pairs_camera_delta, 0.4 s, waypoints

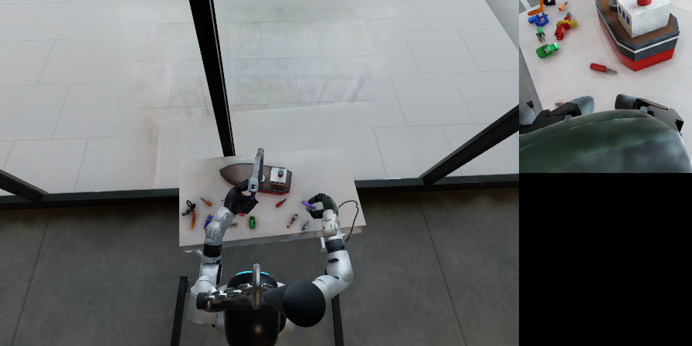R 206 135 1071, -79 -1 61, 43 -73 54, 23, tips -29 70 131, -24 95 129, -57 44 58. L -21 74 853, 64 -23 -73, 16 -89 42, 37, tips 24 56 122, 25 98 127, 50 34 46. Camera 1100, 1 -42 -91

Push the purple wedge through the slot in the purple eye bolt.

R: position x=+28 y=+0 z=+20 rotation rx=-0.7 ry=+12.6 rz=-5.8 grip=+6 thumb thumb_x=+0 thumb_y=+1 thumb_z=+0 index index_x=+0 index_y=-1 index_z=+0 | L: position x=+0 y=+0 z=+0 rotation rx=+0.2 ry=+0.0 rz=+0.0 grip=-36 thumb thumb_x=+0 thumb_y=+0 thumb_z=+0 index index_x=+0 index_y=+0 index_z=+0
